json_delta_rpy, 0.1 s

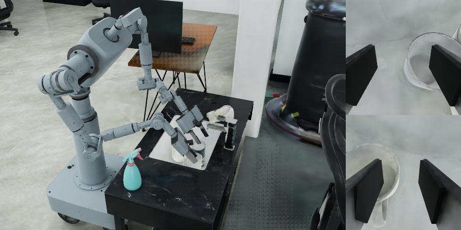R 535 -82 -55, 60 11 -79, 37 -92 15, 40. L 532 77 -39, 60 -10 -79, -36 -92 -16, 62. Camera 922 -1472 1206, -28 78 -56, 94 34 0

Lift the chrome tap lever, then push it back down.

{"right": {"position": {"x": -4.2, "y": -1.0, "z": 25.7}, "rotation": {"roll": 1.7, "pitch": 0.4, "yaw": 1.1}, "grip": 0.45}, "left": {"position": {"x": -3.8, "y": 1.4, "z": 27.1}, "rotation": {"roll": -1.4, "pitch": 0.4, "yaw": -1.4}, "grip": 0.71}}
